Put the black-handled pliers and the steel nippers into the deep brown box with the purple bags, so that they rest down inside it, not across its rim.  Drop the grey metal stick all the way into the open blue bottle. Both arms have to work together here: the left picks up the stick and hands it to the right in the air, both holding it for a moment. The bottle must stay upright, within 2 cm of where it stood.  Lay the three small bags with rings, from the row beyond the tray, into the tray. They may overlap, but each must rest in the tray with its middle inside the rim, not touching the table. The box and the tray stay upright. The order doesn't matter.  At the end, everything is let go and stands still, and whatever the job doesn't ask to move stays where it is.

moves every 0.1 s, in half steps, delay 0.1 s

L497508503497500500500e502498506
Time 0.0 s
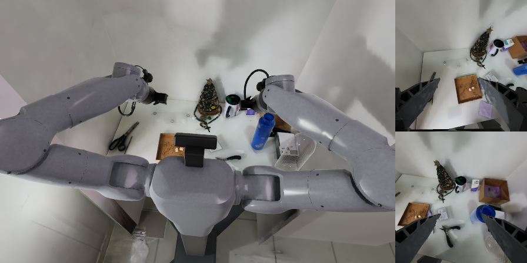C553 R552660398495583556600501508082e591595293 L455661406513583553598498478083e407590307

L489530509493496498500e510490518
L475560516485492497500e523480539
L460590518479488497500e532474559
L443614517473486499500e542472580
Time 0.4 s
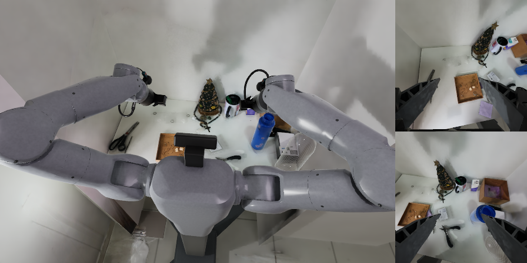C553 R552660398495583556600501508082e591595293 L452669408514586548598495481083e409588312

L427634507469486500500e551476596
L414646495467488505500e557484609
L402648478468490509500e560496617
L398642461468494512500e562510618
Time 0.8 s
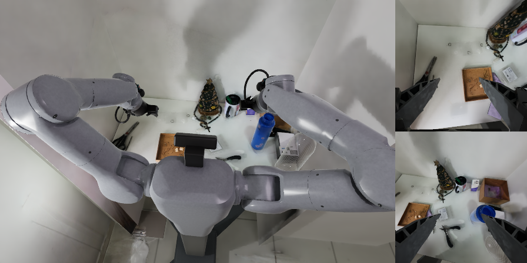C553 R552660398495583556600501508082e591595293 L439694410511594532599492490083e419584331

L395628445468498515500e562522615
L400610435469504513500e557532607
L412588434471506512500e551538593
L425566437474506512500e545538577
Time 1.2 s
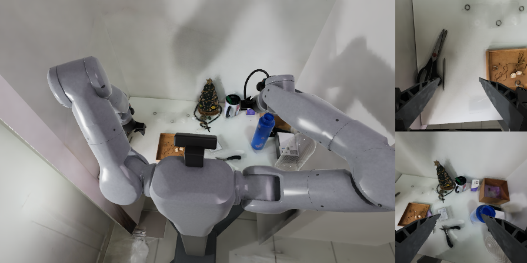C553 R552660398495583556600501508082e591595293 L420718400504599512599498490083e430588352

L444544453481506508500e535532557
L467524470488504505500e520522533
L484510487495502504500e509508513
L496502498
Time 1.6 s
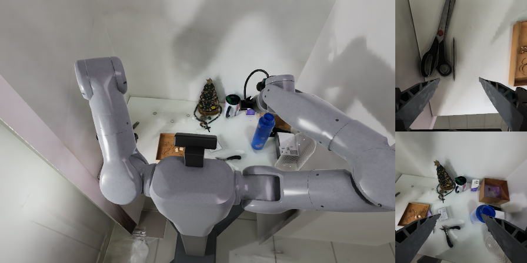C553 R552660398495583556600501508082e591595293 L411726392499600500599501487083e436593362

hold
hold
hold
L495506510500500500460
L494512521500500500460
